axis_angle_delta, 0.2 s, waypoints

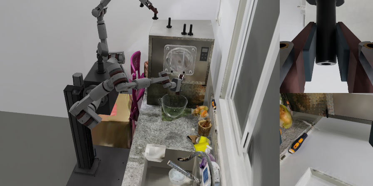R 620 50 640, 31 82 -48, 11 47 88, 77. L 379 391 1037, 69 14 -71, -20 98 0, 16. Base. Head 24 24. Camera 571 -1527 1631, -13 81 -56, 99 16 0

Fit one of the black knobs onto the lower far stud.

right position: 1.4 0.0 10.3; rotation: 1.00 -0.05 0.00 9.4; gripper: 7.8
left rotation: -0.23 -0.80 0.56 0.1; gripper: 0.0
base: 0.0 0.0 0.0
